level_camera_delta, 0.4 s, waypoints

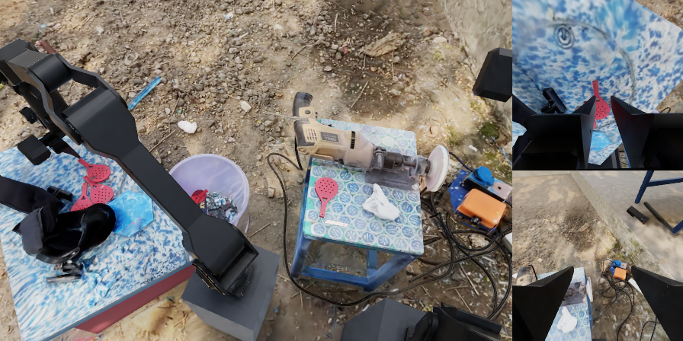R 402 361 358, 29 65 70, 93 -2 -36, 86. L -397 645 442, 4 100 -9, 64 4 77, 22. Camera 639, 0 86 52, 100 0 0

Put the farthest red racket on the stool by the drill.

R500500500500500500500 L490506491500492500501
